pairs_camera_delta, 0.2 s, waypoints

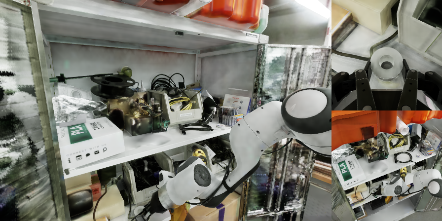R -98 416 651, -62 64 46, 46 -18 87, 51. Camera 572, 0 -98 -21

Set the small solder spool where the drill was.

position x=+9 y=-17 z=-11 rotation rx=-0.4 ry=+0.0 rz=+0.1 grip=-40
